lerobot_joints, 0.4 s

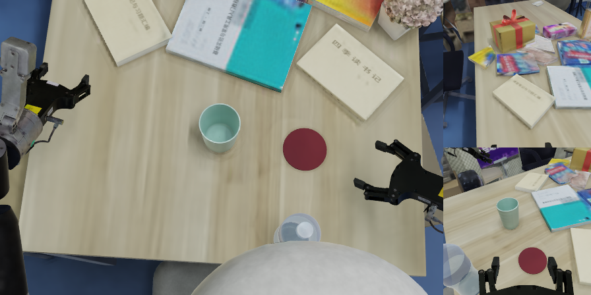R joints -36 50 22 -121 39 18 50, 326 -190 200, 44 81 -40, 86 -51 -9, 69. L joints 5 26 -20 -116 -5 57 -37, 468 345 178, 80 -18 -58, -25 -97 -4, 69. Camera 121 51 1088, 25 1 -97, 4 -100 0
{"right_j1.pos": -36.1, "right_j2.pos": 50.5, "right_j3.pos": 22.5, "right_j4.pos": -121.1, "right_j5.pos": 38.5, "right_j6.pos": 18.2, "right_j7.pos": 50.1, "right_grip.pos": 100, "left_j1.pos": 5.0, "left_j2.pos": 25.7, "left_j3.pos": -19.7, "left_j4.pos": -115.6, "left_j5.pos": -5.1, "left_j6.pos": 56.6, "left_j7.pos": -36.5, "left_grip.pos": 100}

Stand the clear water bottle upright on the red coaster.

{"right_j1.pos": -32.1, "right_j2.pos": 57.2, "right_j3.pos": 17.8, "right_j4.pos": -114.0, "right_j5.pos": 40.8, "right_j6.pos": 3.3, "right_j7.pos": 69.8, "right_grip.pos": 100, "left_j1.pos": 5.0, "left_j2.pos": 25.7, "left_j3.pos": -19.7, "left_j4.pos": -115.6, "left_j5.pos": -5.1, "left_j6.pos": 56.6, "left_j7.pos": -36.5, "left_grip.pos": 100}
